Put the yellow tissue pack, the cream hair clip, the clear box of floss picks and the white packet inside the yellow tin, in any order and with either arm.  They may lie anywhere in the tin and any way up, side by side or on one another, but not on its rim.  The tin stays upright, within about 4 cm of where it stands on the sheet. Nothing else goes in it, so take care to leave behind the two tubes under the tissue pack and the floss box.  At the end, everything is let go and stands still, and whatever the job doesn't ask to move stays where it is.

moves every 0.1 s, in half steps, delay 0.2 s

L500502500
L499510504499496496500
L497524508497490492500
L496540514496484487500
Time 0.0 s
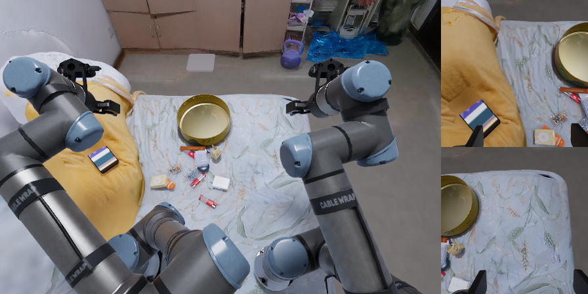C556 R567641381498586551600502501087 L410643380497588548600501504088

L496558518492476483500
L495576522489470478500
L497592524487462474500
L499608526484456470500
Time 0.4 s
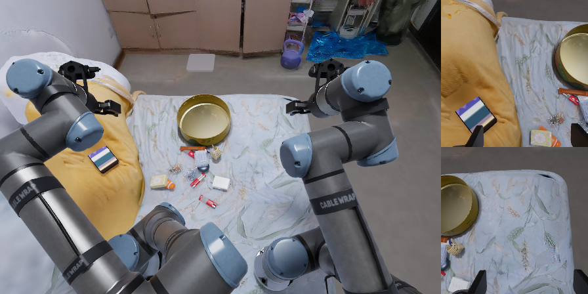C556 R567641381498586551600502501087 L410650382499589545599494514088

L503622527482450467500
L509636525480446465500
L513646522476442465500
L520656519474438464500
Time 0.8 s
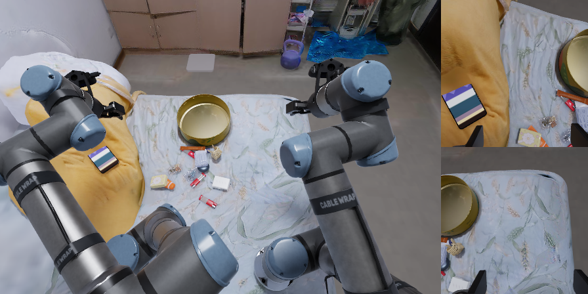C556 R567641381498586551600502501087 L410661385502592540594484531088

L526662514472434464500
L533668506470430466500
L540670499470428468500
L545672492467428471500
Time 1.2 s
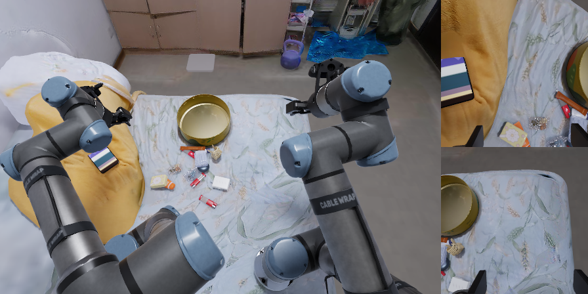C556 R567641381498586551600502501087 L412680387507595531579476556088

L548670484467428475500
L554666477467430477500
L555660469466432481500
L558652461466434483500
